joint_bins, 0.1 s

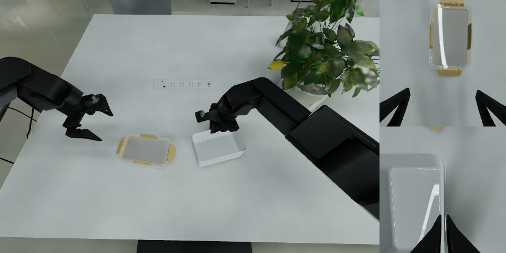R joints -36 18 47 -70 -29 72 61, 503 -55 60, -9 33 -94, 96 27 0, 7. L joints 46 -55 -60 80 25 -74 -22, 481 300 127, -7 -41 -91, -99 14 1, 90. Torso joints 40. Base. Camera 221 27 593, 49 0 -87, 1 -100 0

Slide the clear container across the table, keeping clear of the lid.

128 131 131 123 128 129 128 6 128 128 128 128 128 129 128 230 128 128 128 128
